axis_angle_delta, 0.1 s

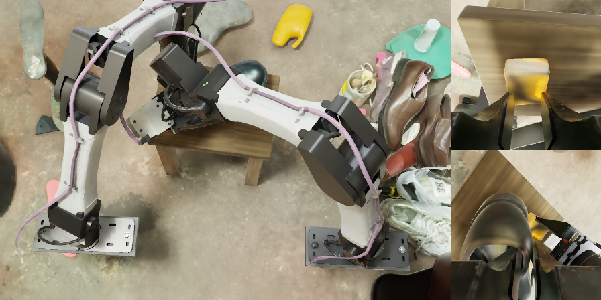R 281 108 369, 15 50 -85, 69 57 46, 13. L 342 114 294, -7 -2 -100, 0 -100 2, 30. Camera -115 -15 1292, 30 2 -95, 5 -100 0

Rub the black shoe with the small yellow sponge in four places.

right position: -0.9 -1.1 -2.9; rotation: -0.57 0.72 -0.39 5.3; gripper: 0.0
left position: 0.9 0.2 0.4; rotation: 0.29 -0.79 0.54 4.4; gripper: 1.8
